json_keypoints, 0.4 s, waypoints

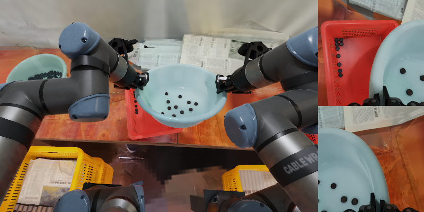R 403 -204 250, 28 26 -93, -13 -95 -30, 8. L 410 92 249, 26 -25 -93, 6 -96 28, 8. Camera 73 -13 761, 45 5 -89, 5 -100 -3
{"right": {"points": [370.3, -235.1, 360.8, 405.3, -191.2, 253.8, 401.6, -217.8, 245.4]}, "left": {"points": [378.2, 122.8, 360.8, 410.8, 79.0, 253.0, 409.0, 106.0, 245.1]}}

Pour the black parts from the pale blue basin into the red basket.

{"right": {"points": [357.4, -115.7, 374.6, 377.6, -77.6, 262.2, 372.0, -96.0, 256.7]}, "left": {"points": [405.0, 239.7, 376.1, 414.4, 197.2, 263.8, 414.3, 216.4, 258.3]}}
